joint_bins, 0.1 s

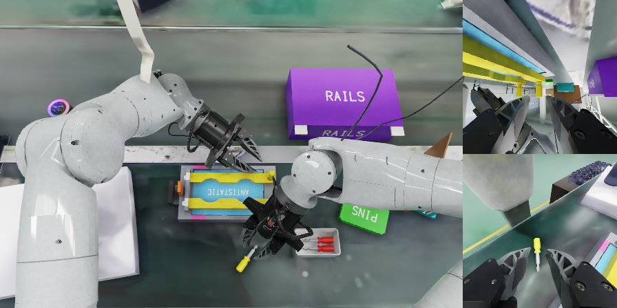R joints 18 -43 -44 -117 43 -11 54, 201 -54 63, -50 46 -73, 67 74 0, 32. L joints 168 86 -110 -60 67 42 73, 391 -60 89, -44 -78 -44, 87 -50 1, 28. Camera 96 -2 859, 38 0 -92, 1 -100 1

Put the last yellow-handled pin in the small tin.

120 126 133 133 125 123 131 104 128 128 128 128 128 128 128 91
